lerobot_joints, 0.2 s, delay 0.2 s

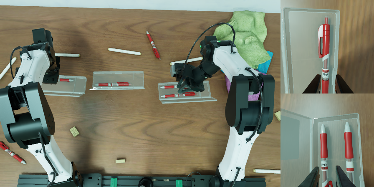R joints 5 128 91 -67 -33 -89, 358 -130 49, -23 54 -81, 97 5 -24, 18. L joints 12 117 82 -46 -11 -75, 398 376 58, 12 25 -96, 99 -3 11, 17. Camera 37 40 930, 32 -2 -95, 1 -100 2
{"right_j1.pos": 4.5, "right_j2.pos": 128.2, "right_j3.pos": 91.1, "right_j4.pos": -66.6, "right_j5.pos": -33.0, "right_j6.pos": -88.9, "right_grip.pos": 19, "left_j1.pos": 11.6, "left_j2.pos": 117.0, "left_j3.pos": 82.1, "left_j4.pos": -45.9, "left_j5.pos": -11.3, "left_j6.pos": -74.5, "left_grip.pos": 19}

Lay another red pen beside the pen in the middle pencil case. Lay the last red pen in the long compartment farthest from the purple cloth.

{"right_j1.pos": 12.1, "right_j2.pos": 124.6, "right_j3.pos": 101.5, "right_j4.pos": -55.8, "right_j5.pos": -22.7, "right_j6.pos": -47.4, "right_grip.pos": 18, "left_j1.pos": 20.8, "left_j2.pos": 97.5, "left_j3.pos": 73.1, "left_j4.pos": -53.0, "left_j5.pos": -6.9, "left_j6.pos": -52.2, "left_grip.pos": 17}
